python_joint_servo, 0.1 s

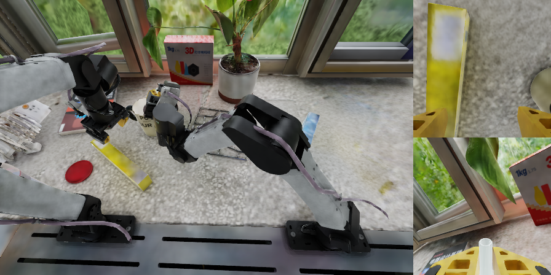R joints 63 138 87 60 43 22, 377 183 178, 93 34 12, 35 -81 -47, 9. L joints -5 83 62 -63 -8 -69, 264 313 118, 13 14 -98, 90 -43 5, 58. Camera -91 -2 560, 60 3 -80, 3 -100 -1
right.servo_j([1.100, 2.406, 1.516, 1.052, 0.744, 0.383])
right.gripper.move(0.009)
left.servo_j([-0.088, 1.441, 1.082, -1.103, -0.147, -1.202])
left.gripper.move(0.058)

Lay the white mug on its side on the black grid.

right.servo_j([1.085, 2.251, 1.476, 0.969, 0.721, 0.386])
right.gripper.move(0.002)
left.servo_j([-0.040, 1.592, 1.288, -1.183, -0.082, -1.319])
left.gripper.move(0.056)
